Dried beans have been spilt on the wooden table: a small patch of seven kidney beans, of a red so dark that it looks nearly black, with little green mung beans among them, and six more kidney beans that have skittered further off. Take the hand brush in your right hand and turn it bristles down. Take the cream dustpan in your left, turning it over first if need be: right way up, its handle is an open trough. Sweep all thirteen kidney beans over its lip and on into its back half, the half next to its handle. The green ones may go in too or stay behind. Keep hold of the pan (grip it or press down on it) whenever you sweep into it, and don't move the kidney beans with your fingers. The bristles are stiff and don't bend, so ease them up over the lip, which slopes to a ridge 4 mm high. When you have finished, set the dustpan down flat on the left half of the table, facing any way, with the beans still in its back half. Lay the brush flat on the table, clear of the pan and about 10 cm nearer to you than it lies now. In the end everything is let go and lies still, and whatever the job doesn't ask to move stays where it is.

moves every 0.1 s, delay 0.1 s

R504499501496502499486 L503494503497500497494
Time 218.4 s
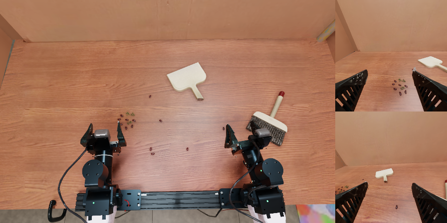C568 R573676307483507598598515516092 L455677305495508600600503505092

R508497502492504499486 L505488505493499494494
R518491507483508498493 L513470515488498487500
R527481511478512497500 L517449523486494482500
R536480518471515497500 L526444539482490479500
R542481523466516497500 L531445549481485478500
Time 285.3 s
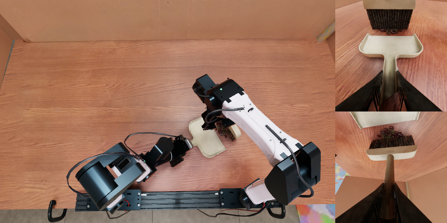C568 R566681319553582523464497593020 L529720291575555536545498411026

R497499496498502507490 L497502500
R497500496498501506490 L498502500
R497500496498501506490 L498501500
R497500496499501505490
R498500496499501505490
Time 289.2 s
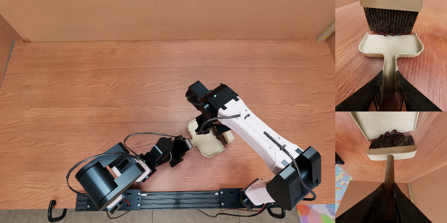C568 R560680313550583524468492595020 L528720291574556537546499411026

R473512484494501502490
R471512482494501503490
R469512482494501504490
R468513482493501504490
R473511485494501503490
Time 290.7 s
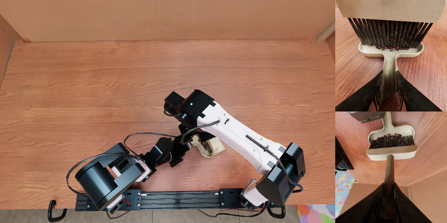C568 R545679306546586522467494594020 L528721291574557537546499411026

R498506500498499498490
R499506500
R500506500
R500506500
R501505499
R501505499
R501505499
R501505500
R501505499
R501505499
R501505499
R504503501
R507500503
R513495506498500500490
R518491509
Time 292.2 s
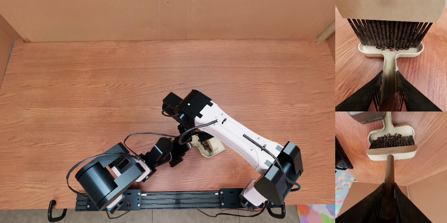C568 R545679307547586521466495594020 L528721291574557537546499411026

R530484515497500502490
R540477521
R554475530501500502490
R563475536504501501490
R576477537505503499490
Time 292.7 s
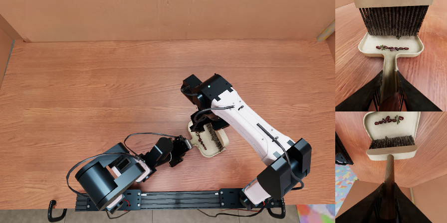C568 R561677316546588512473500596020 L528721291574557537545500411026

R583479535506503496490
R586480522505506494490
R585480508503509493490
R566481497502509493490
R548482494503507494490
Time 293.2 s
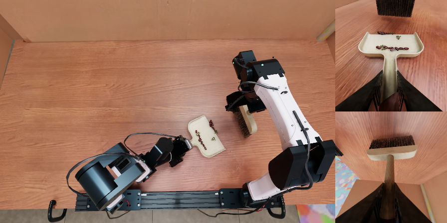C568 R593677325548588504490501600020 L528721291574557537545500411026

R527482495504503495490
R516483497505501496490
R511483497505500496490
R511483497505500496490
R510483497505500496490
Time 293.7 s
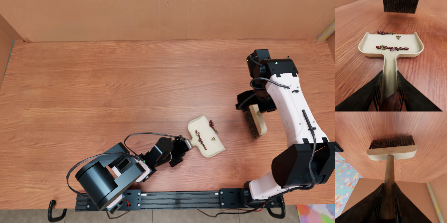C568 R597677325549587502492502600020 L528721291574557537545499411026

R510483498506501496490
R509485498505501496490
R506490499503500497490
R504496500
hold
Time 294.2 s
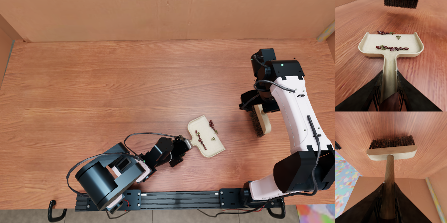C568 R600672324552585506493497600020 L528721291574557537545499411026

hold
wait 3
R487501503501499500490 L500499500
R475501506501497500490 L499498499
R449502514501490500490 L497495498501499501490
R428504521501483501490 L495492497
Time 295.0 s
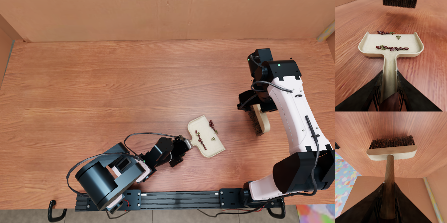C568 R593671326552585511487495599020 L528721291573557537545499411026

R428510520500482501490 L491491499
R438515514499484501490 L488490501
R463518506498491501490 L485492504
R478520502499496501490 L482493508
R490523495 L487496506502501498490
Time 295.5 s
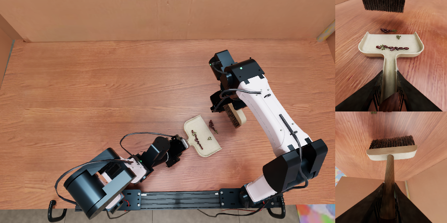C568 R572672331548584525466492594020 L523720292571559538548499412026

R494526489495500499490 L492498503502502498490
R495524487496500499490 L498502500502503498490
R495520488 L501505500502503498490
R496517488497500500490 L502506499501503499490
R497514488 L500506498
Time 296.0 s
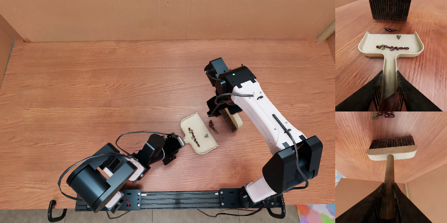C568 R571680329548585522466495594020 L521721294573557539547499412026

R497510489498501500490 L499505497
R497509488497502500490 L498504497
R494509487497503500490 L498504497
R490509485497504501490 L498504497
R483509481497504501490 L498504497
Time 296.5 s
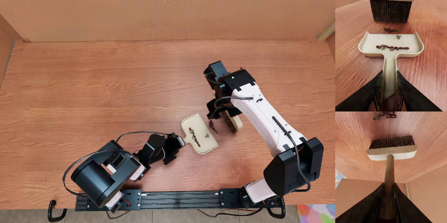C568 R570680327549584523467494594020 L521721294573556538547499412026

R477509479497503502490 L498503497
R472509478497502502490 L498503497
R470509479497502502490 L498503497
R475508483497501501490 L498503497
R479508489497500501490 L498503497
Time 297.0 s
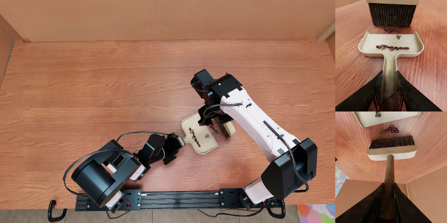C568 R561681321549584523466494594020 L521721294573556538547499412026

R488506495496499500490 L498503497
R494505498495498500490 L498503497
R497504500496499500490 L498503498
R498504500496501501490 L498503498
R497504500496501501490 L499502499
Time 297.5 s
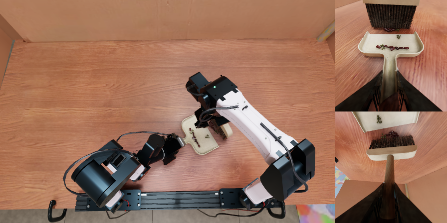C568 R559680320548584524464493593020 L521721294574556538546499411026

R497505499496501500490 L499502499
R497506498496500500490 L499502499
R497507498496500500490
R497507498496500500490
R497507498496500500490 L499502500
R497505499497500500490
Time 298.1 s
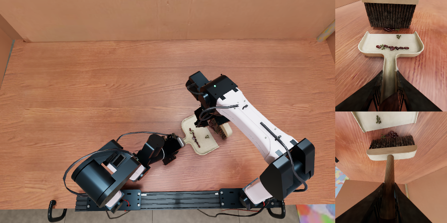C568 R559680320548584523465494593020 L521721293574556538546500411026

R498504498
R498504498
R498504498
R499504498
R499503498
R499503498
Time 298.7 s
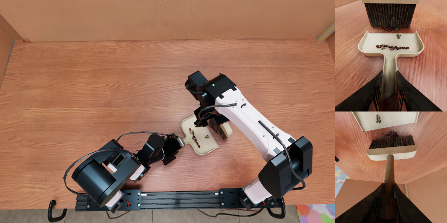C568 R559681320548585521465496594020 L521722293574556538546500411026

hold
hold
hold
hold
hold
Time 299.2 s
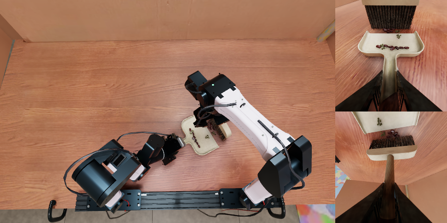C568 R559681320548585521465496594020 L521722293574556538546500411026

hold
R500503500501501501490
R499506501
R500511499501502501490
R500515496
R497515492500503501490
R495515489498504500490
R491515488498504499490
R488514486497504500490
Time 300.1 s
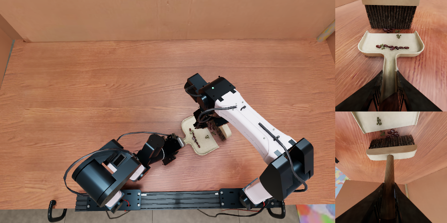C568 R558681319549584524464494593020 L521722293574556538546500411026

R484514486497504501490
R482513486496504503490
R480512485495504504490
R477512484494505506490
R474512483495505507490
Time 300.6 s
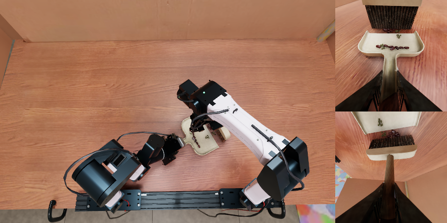C568 R555681317554581525464495593020 L521722293573556538546500411026

R472511484495505508490
R469509483496505508490
R466508482496505509490
R462507481496504510490
R460506480496503512490
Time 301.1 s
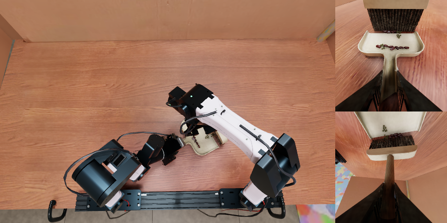C568 R550681313556579524465497593020 L521722293573557537546499411026

R465503484496503511490
R467502485496503511490
R469503489496502511490
R474503492496501510490
R482502496498501508490
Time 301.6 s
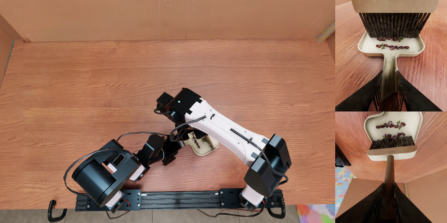C568 R542680309553582523464497593020 L521722293573557537546499411026

R486502497498501506490
R487502498499501506490
R487502498499500506490
R487502498499500505490
R488502498499500505490
